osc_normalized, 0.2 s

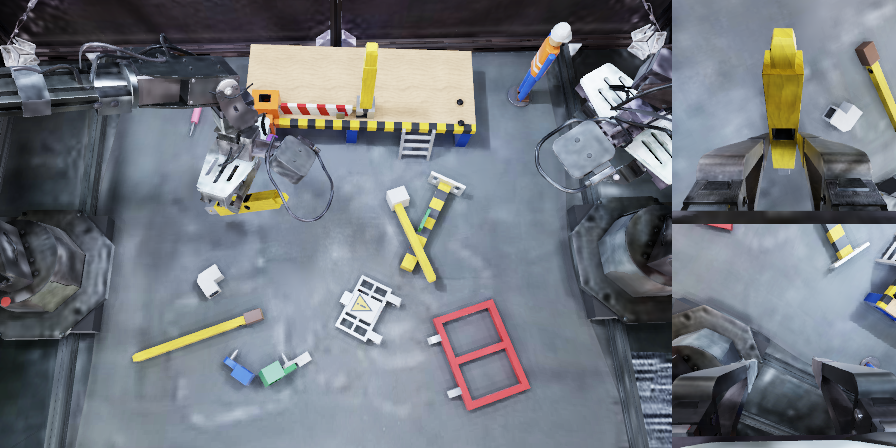R 93 -326 211, 1 1 -100, 88 47 1, 47. L 89 157 97, -33 3 -94, -90 31 32, 19. Camera -177 20 787, 31 -1 -95, -3 -100 0

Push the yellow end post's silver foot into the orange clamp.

[0.000, 0.000, 0.000, 0.000, 0.000, 0.000, -0.53, 0.063, -0.053, 0.050, -0.201, 0.075, 0.056, 1.00]
